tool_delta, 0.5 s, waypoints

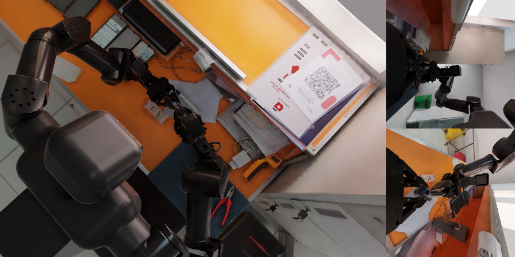R -42 1184 274, -42 50 76, 88 0 48, 25. L -50 1130 285, 71 -21 -68, -69 0 -72, 7. Camera 1317, 0 98 18, 100 0 0

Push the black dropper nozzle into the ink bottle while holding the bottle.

R506500498500500500475 L494500499500500500493
